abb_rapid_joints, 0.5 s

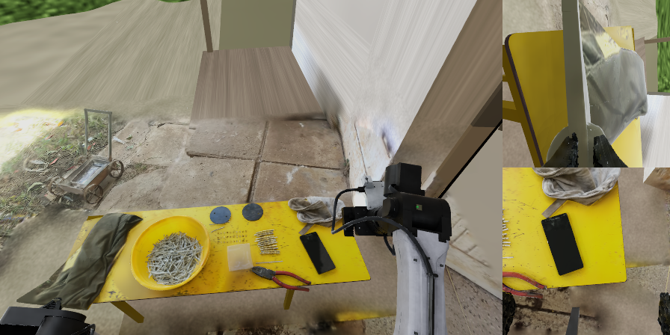R joints -14 77 99 -85 -5 -13, 272 -278 307, 47 -2 -88, -1 -100 2, 94. L joints 89 111 56 -5 58 -20, 155 608 52, 86 23 -46, 49 -10 86, 10. Camera -78 -4 871, 70 2 -71, 1 -100 -2
T_ROB_R: MoveAbsJ [-14.0,76.7,99.2,-84.8,-5.4,-12.8], vmax, fine, tool0;
T_ROB_R: g_MoveTo 94.0;
T_ROB_L: MoveAbsJ [88.8,111.2,55.6,-5.0,57.5,-20.4], vmax, fine, tool0;
T_ROB_L: g_MoveTo 9.7;

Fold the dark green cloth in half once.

T_ROB_L: MoveAbsJ [87.2,107.5,56.8,-9.2,54.1,-20.5], vmax, fine, tool0;
T_ROB_L: g_MoveTo 4.3;
